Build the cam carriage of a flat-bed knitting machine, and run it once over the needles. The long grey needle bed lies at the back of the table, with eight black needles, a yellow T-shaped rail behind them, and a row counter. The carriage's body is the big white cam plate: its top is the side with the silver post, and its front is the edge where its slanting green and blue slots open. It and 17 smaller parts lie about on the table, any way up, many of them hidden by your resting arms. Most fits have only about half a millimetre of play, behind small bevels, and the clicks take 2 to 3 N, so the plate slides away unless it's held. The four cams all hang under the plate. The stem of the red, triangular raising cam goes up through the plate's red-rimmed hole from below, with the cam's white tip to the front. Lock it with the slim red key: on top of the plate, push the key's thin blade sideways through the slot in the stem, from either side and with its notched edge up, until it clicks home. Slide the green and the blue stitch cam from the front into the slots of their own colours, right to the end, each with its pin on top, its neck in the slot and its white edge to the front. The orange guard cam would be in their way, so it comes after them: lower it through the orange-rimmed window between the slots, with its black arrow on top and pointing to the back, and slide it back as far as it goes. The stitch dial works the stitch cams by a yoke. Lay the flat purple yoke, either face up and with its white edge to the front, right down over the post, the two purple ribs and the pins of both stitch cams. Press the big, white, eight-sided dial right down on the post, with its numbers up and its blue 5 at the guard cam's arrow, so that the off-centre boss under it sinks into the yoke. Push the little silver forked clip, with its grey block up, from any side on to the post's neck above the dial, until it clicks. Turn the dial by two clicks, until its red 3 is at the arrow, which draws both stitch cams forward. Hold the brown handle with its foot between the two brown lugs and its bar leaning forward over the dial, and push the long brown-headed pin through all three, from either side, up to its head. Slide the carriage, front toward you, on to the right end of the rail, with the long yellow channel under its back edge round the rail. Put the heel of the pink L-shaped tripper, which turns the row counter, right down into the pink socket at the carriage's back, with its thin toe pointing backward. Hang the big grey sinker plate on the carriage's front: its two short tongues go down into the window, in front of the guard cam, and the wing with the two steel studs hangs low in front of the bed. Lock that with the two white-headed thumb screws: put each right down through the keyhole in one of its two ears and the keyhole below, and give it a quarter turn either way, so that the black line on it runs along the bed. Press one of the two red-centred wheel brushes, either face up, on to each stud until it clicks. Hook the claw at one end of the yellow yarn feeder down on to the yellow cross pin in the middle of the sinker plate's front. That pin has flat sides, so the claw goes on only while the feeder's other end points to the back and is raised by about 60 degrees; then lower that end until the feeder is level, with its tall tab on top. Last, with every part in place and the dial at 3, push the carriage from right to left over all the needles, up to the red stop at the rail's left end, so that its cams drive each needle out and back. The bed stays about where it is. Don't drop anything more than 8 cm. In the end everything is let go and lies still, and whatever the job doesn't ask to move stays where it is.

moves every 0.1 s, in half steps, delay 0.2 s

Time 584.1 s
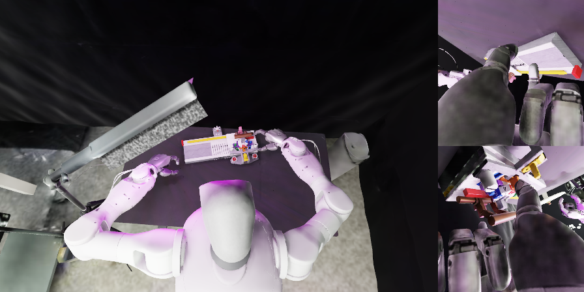C566 R556800387447584511516523404078e616743291 L447796350549587500495503600031e387722260

R482506497
R476502497
R474502495
R470502494
R470502494
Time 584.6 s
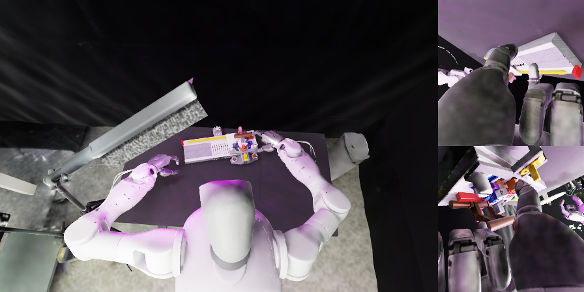C566 R551802387447584511515523404078e615744292 L447796350549587500495503600031e387722260

R474502495
R474502495
R470502492
R474502493
R474502495
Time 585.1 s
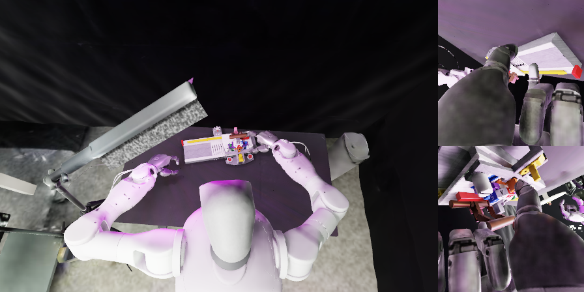C566 R545802386447584512515523404078e613745292 L447796350549587500495503600031e387722260

R472502495
R474502493
R474502495
R470502494
R474502493
